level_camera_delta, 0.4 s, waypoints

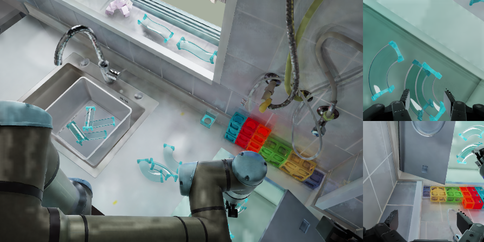R 316 527 40, 30 87 38, -82 3 57, 88. L 150 869 183, 0 100 0, 9 0 100, 54. Camera 1156, 0 88 47, 100 0 0

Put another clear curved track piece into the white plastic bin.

L484409524500455500506
